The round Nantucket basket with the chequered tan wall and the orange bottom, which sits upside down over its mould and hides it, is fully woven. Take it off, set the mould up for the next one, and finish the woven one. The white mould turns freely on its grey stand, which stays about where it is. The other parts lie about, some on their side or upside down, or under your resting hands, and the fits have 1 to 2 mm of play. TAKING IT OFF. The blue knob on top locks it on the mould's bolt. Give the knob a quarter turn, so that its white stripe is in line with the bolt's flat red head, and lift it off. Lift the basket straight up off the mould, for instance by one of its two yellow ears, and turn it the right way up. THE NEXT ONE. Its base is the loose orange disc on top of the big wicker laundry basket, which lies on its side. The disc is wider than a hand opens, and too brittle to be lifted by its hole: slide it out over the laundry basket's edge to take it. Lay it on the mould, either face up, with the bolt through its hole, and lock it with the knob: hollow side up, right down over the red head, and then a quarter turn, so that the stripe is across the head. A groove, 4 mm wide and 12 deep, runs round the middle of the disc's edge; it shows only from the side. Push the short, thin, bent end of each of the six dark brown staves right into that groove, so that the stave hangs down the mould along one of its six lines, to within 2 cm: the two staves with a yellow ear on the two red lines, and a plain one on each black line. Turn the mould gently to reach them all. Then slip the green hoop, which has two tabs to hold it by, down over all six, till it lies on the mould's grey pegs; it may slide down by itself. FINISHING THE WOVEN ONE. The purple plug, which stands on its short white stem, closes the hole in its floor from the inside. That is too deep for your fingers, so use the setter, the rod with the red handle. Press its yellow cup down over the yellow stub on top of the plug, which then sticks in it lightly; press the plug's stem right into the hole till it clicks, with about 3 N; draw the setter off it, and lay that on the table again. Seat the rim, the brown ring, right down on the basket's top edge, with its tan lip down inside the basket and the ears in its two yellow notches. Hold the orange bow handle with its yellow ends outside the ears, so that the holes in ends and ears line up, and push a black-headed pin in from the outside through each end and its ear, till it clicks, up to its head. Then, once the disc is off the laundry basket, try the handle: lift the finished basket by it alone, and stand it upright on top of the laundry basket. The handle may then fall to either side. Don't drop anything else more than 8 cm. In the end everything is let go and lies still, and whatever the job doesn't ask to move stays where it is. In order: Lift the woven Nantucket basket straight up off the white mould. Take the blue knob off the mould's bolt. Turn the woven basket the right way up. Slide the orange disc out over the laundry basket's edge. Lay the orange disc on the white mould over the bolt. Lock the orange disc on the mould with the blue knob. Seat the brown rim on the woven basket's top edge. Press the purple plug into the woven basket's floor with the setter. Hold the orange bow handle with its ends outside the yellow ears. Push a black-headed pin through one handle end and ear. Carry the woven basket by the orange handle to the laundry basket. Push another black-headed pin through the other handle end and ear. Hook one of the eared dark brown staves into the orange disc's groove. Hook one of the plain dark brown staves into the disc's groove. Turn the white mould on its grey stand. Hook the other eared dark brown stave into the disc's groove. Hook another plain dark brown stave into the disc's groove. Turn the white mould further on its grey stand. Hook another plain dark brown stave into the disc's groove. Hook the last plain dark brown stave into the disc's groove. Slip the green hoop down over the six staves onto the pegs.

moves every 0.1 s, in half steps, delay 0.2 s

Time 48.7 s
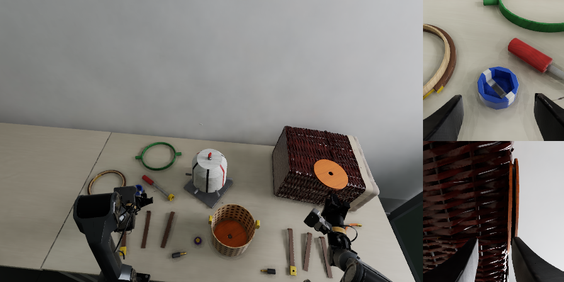C549 R620692350528511595514401508029 L424731371489557582599500513063

R502472506512498497500 L499502492
R502472506512498499500 L500500494
R503472508512498499500
R503474508512500499500
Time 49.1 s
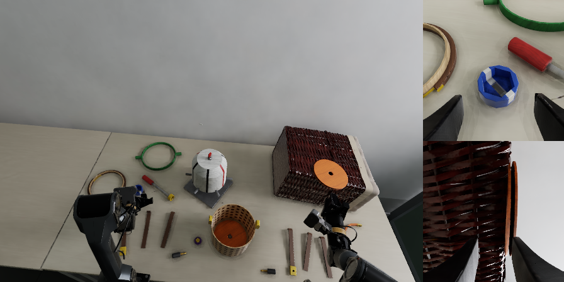C549 R620692351527509596512401506029 L424731370489556582599499514063

R502480506508500499500
R502488504
R502494502
R500496502
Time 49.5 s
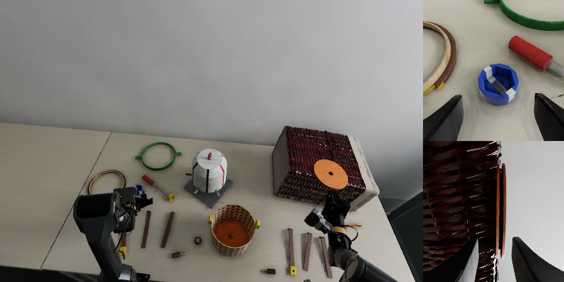C549 R620689351527505596511401502029 L424731370489557582599499514063

hold
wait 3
R502500506 L500504506
R503500512 L499508512
R506500526500500498494 L496516526500500500495
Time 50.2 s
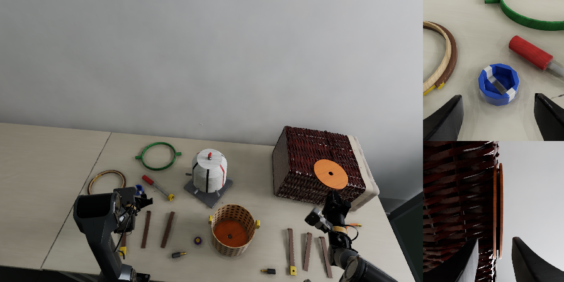C549 R620688351527504596511401501029 L424731370489557582599499514063

R509504531500500498494 L495520537502500500495
R508504527 L497514536
R508504523 L497512532
R506502522 L496512530
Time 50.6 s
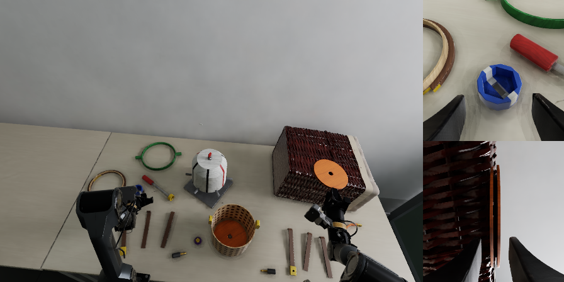C549 R621688355526503596511401500024 L424734373489557581599499514059

R506504520 L498512528
R505502518 L498510526
R505504516 L498508524
R503506516 L498508522
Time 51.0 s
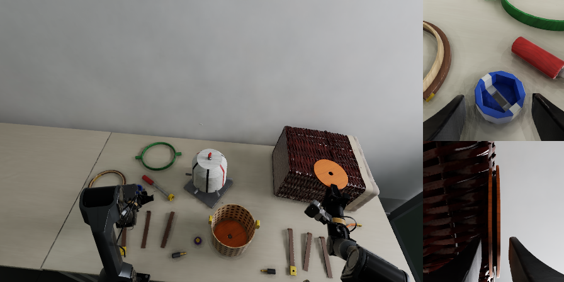C549 R621688359526503596511401500024 L423736376489557581599499515059

R503508516498502496500 L500508522
R503508512 L500508520
R504508506 L499504514
R502506504 L501502510
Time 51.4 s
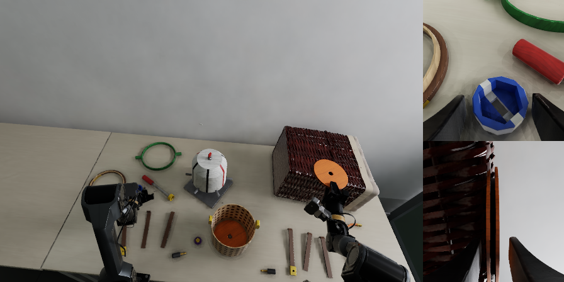C549 R622688361527502596511401499024 L423738379489557582599499515059

R502504502 L501500508
L501500508
L501500508
R500504500 L500500506
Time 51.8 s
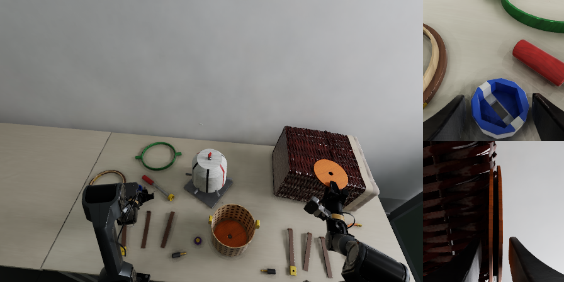C549 R622688362527502596510401499024 L423738379489557582599499515059

L500500504
hold
hold
hold
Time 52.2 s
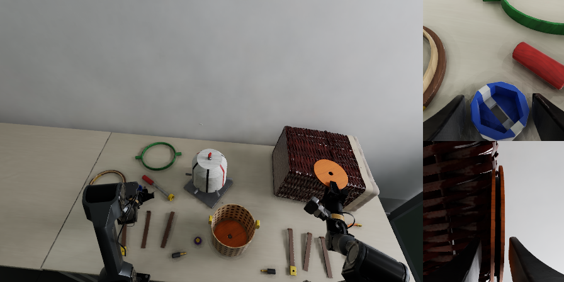C549 R622688362527503596509400500024 L423738380489556582599499515059

hold
R500500500500500500477 L500500500500500500460
R500500500500500500477 L500500500500500500460
R500500500500500500492 L500500500500500500460
R500504500498500500492 L500500500500500500460
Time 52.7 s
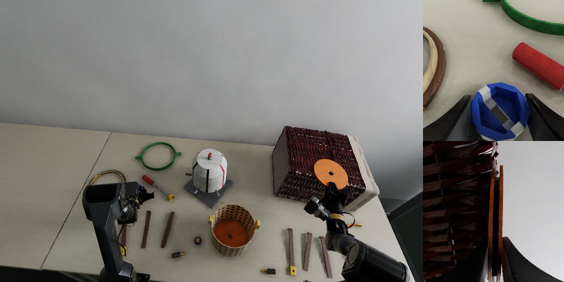C549 R622688362527502596509400500010 L423738380489556582599499515047

R500502500498500500492 L500500500500500500460
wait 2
L500490500
L500478500
L513448507496506504490
L525422514495512508490
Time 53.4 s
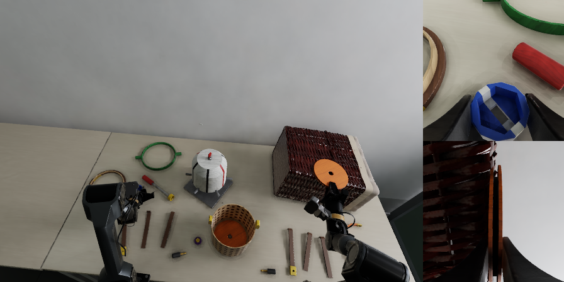C549 R622688362527502596509400500010 L423738380489556582599499515047

R500494496 L558400519489528517490
R500488494 L582388524484538523490
R485474493502494500492 L602382518482548526490
R469462494504490500491 L613380509482552526490
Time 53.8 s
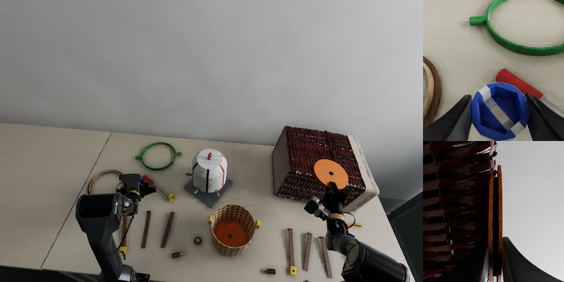C549 R622688362528503596509400501010 L429725383493558581600504506047

R426454508506474498492 L616380499484554523490
R389452521508462495491 L620382490484556523490
R356452534509450493492 L619382481488558521490
R341452539509446493492 L620380474489558519490
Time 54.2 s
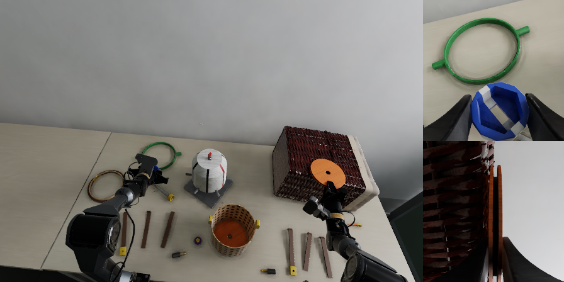C549 R616685362521505598509400504010 L447705387508565576596515476047

R335450539512448495492 L620380468493560519490
R334450537512450497492 L619380462495560516490
R334452537512454499492 L617380457499564518490
R339456539510458501492 L617380453501566518490
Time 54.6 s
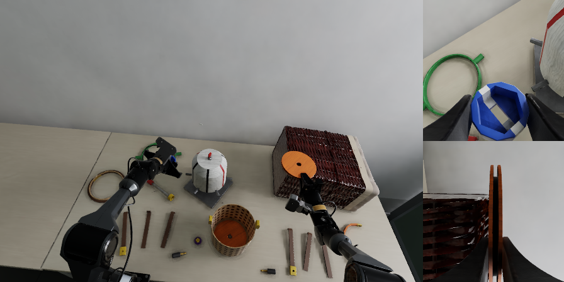C549 R590681368491504600504400505010 L467685385525570567581523446047

R338464537508464503492 L612386449503566518490
R340466535506468506492 L608394447503564516490
R340468531506474506492 L583426455503552514490
R340470529504476506492 L559450463501540512490
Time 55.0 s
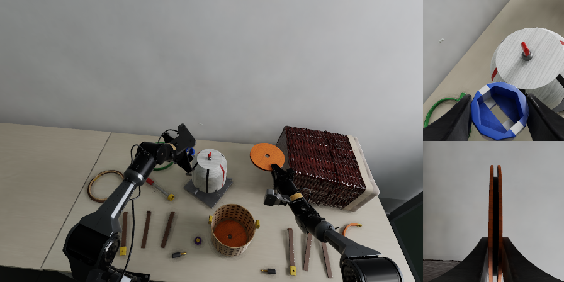C549 R562676374467503594502400504010 L487663380542571556554530422047

R339474521504478504492 L530478478501524508490
R339476515504480502492 L513494487498512504490
R354480508504484500492 L504502494
R370482504506486498492 L502502496
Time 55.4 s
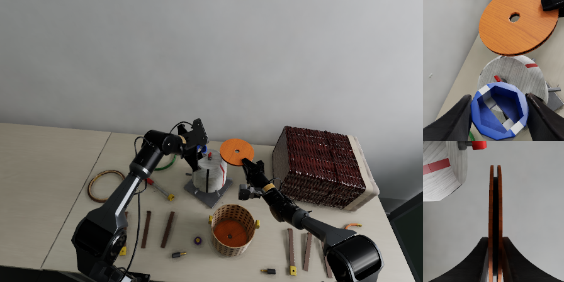C549 R533675378452503588501400505010 L496655375549572548536534413047

R414484503506492500492 L500500496
R448486502506496502492 L500498496
R478484502506498504492 L500498496
R494480504506500506492
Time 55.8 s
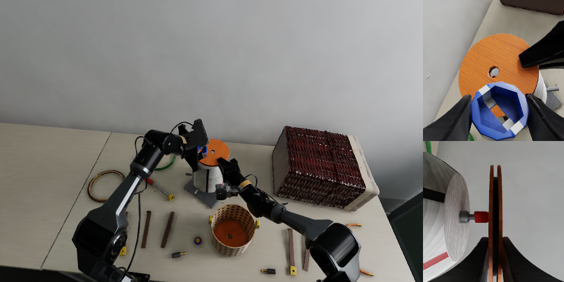C549 R513675378445506583497400505010 L497655375549573547535533412047

R498478504506500506492
R500478504506500506492
R500478504506500506492
R500478504506500506492
R500480504506502506492
R502484502504502506492
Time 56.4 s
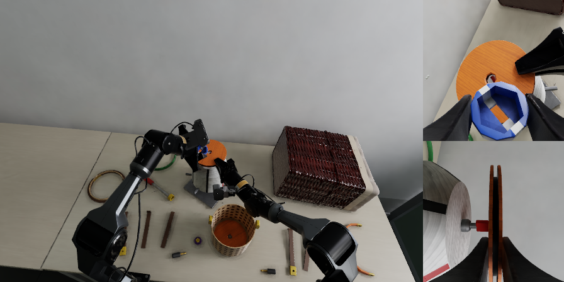C549 R511675378445506583497400505010 L497655375550573547534533412047

R502490500
R500494500
hold
hold
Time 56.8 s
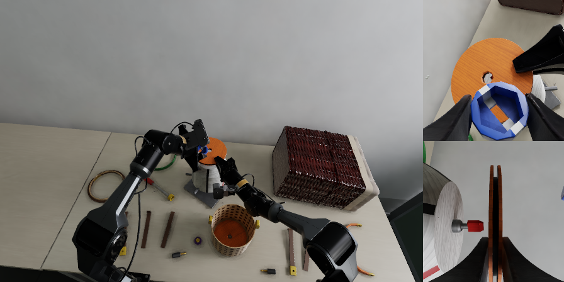C549 R511673378445503583499400503010 L497655375550573547534533412047

hold
hold
hold
R502504500
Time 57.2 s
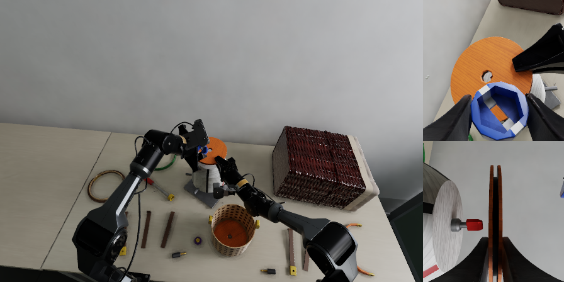C549 R511673379445503584500400503010 L497655375550573547534533412047

R502506498502500500492
R502506498
R500508498
R500516498
R500520498
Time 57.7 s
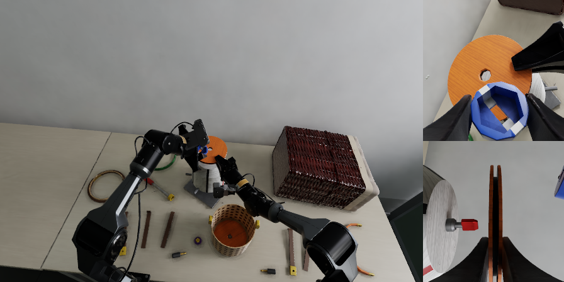C549 R511672379445501584501400501010 L497655375550573547534533412047

R500524498
R500530498
R502528498
R502530498
